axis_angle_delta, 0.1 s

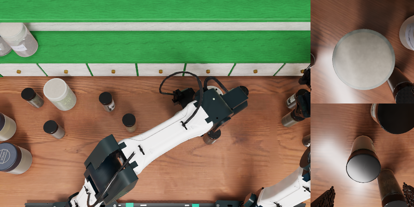R 300 -449 129, 0 0 -100, 17 -98 0, 71. L 251 -68 153, 22 12 -97, 43 -90 -2, 102. Camera 31 32 906, 36 0 -93, 0 -100 0

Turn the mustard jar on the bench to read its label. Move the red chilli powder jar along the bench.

right position: 0.2 0.4 -0.6; rotation: 0.05 0.23 0.97 2.1; gripper: 7.2
left position: -0.1 0.1 -0.2; rotation: 0.79 0.62 0.01 0.3; gripper: 10.2
